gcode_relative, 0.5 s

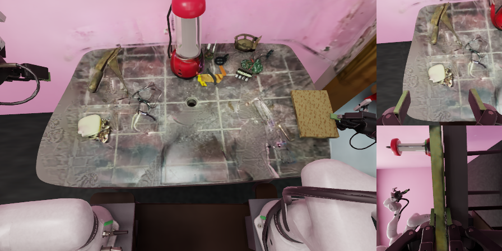R 397 -627 9, 29 96 1, 1 1 -100, 18. L 349 383 397, 50 1 -87, -1 -100 -1, 91. Camera -4 -10 849, 42 -1 -91, -3 -100 -1

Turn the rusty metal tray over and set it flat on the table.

T1 G91 G1 X3.0 Y9.5 Z59.9 A0.0 B0.0 C0.0 S0.0
